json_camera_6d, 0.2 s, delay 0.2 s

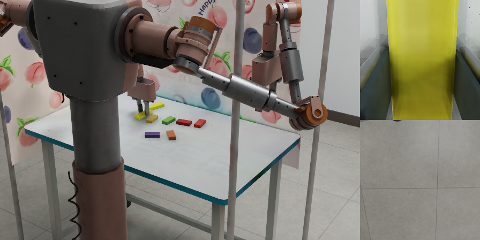R 270 -52 1781, 0 91 40, 58 -33 74, 78. L -158 -37 2480, 9 86 51, 81 23 -54, 29. Camera 1015, 0 -91 -41
{"right": {"position": [0.270, -0.052, 1.781], "rotation": [-0.811, -0.236, 0.535, 0.585, -0.329, 0.742], "gripper": 0.078}, "left": {"position": [-0.158, -0.037, 2.480], "rotation": [0.581, -0.459, 0.672, 0.809, 0.235, -0.539], "gripper": 0.029}}

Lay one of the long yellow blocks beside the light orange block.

{"right": {"position": [0.270, -0.052, 1.781], "rotation": [-0.811, -0.236, 0.535, 0.585, -0.328, 0.742], "gripper": 0.078}, "left": {"position": [-0.158, -0.035, 2.481], "rotation": [0.582, -0.459, 0.671, 0.808, 0.235, -0.541], "gripper": 0.044}}
